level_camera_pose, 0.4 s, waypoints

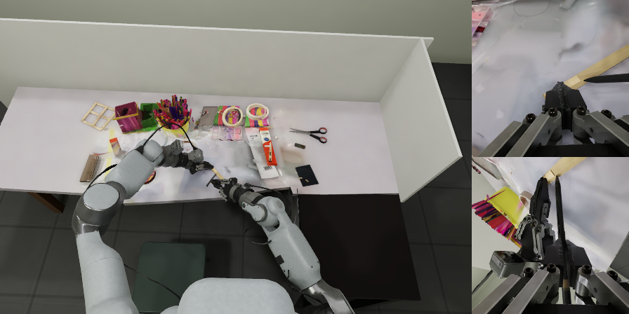R -60 1159 531, -68 48 56, -20 61 -77, 8. L -69 1221 621, 69 70 17, 23 1 -97, 0. Camera 1233, 2 88 48, 100 -2 0
R485790383432548556480561423008 L483805405569570517523501403000

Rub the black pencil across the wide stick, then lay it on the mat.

R487790385433549556480561423000 L482806404569571516523500403000
